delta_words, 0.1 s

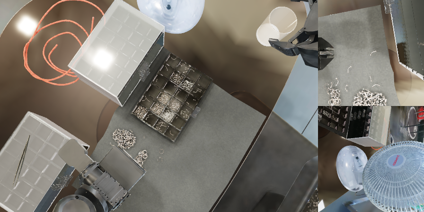R 252 742 314, -74 56 37, 42 -4 91, 105. L -107 935 -51, 0 100 -1, 68 1 73, 4. Camera 976, 0 99 16, 100 0 0

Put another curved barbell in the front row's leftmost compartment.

R right 0 L up 7 away 3 tipaway 1 close 4
